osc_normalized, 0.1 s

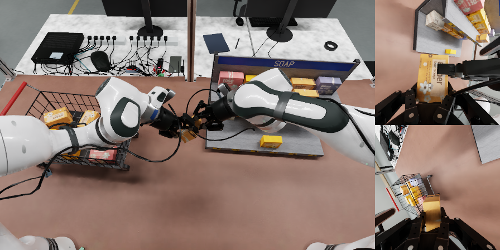R 435 -12 325, -1 70 -72, -40 -66 -63, 35. L 397 7 317, 0 -70 -71, 4 -71 70, 63. Camera -6 10 1011, 54 1 -84, 2 -100 0

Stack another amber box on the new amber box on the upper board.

[0.000, 0.000, 0.000, 0.000, 0.000, 0.000, 1.00, 0.002, 0.005, 0.003, 0.000, 0.000, 0.000, -1.00]
